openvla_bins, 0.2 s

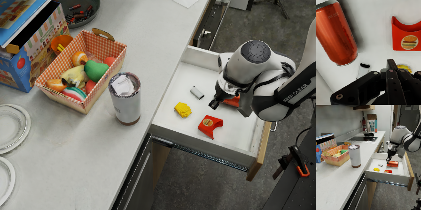R 200 -9 1099, -12 36 92, -61 71 -36, 0. Camera 1041, 0 -56 -83

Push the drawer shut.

142 125 120 127 131 125 0
